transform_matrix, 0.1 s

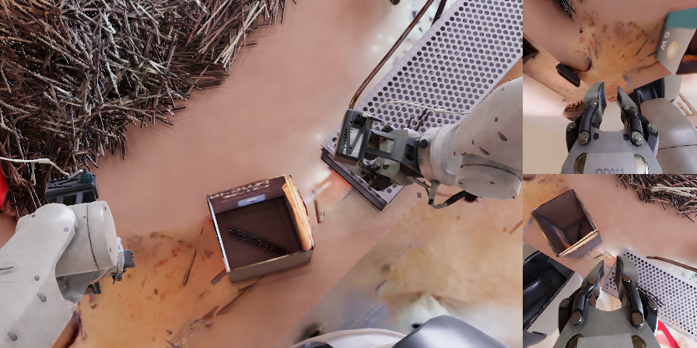R 372 -222 178, 49 48 -73, 69 -72 -1, 18. L 402 164 198, 0 0 -100, -31 -95 0, 19. Camera 149 62 1383, 22 -13 -97, -50 -86 0
right matrix: 0.529 0.692 0.491 0.372 0.503 -0.722 0.476 -0.222 0.683 -0.005 -0.730 0.178; gripper: 0.018
left matrix: 0.950 -0.312 0.003 0.402 -0.312 -0.950 -0.004 0.164 0.004 0.003 -1.000 0.198; gripper: 0.019

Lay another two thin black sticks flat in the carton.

right matrix: 0.492 0.698 0.520 0.372 0.478 -0.716 0.509 -0.254 0.727 -0.002 -0.686 0.179
left matrix: 0.950 -0.312 0.004 0.402 -0.312 -0.950 -0.004 0.164 0.005 0.003 -1.000 0.198; gripper: 0.020
